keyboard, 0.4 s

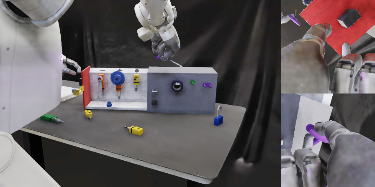R 71 159 1008, -38 72 58, -84 -54 13, 13, tips -40 -89 193, -38 -107 192, -23 -77 97, -3 -80 91, 15 -86 82. L -280 247 1118, 81 55 -19, 17 9 98, 37, tips -45 76 198, -43 120 198, -20 77 100, 0 78 93, 19 82 85. Camera 397, 0 29 96, 100 0 0

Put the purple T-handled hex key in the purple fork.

R> d45 f14 s18 i15 e26 j24 x13 L> z3
